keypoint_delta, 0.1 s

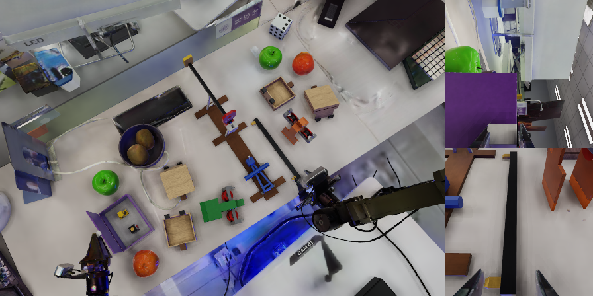R 265 1030 151, -48 50 72, 83 0 56, 38. L -338 922 -32, -14 4 99, 6 -100 4, 22. Camera 1062, 1 97 23, 100 -1 0

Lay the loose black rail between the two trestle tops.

R500500500504500503496500498 L495507495500494498507480503
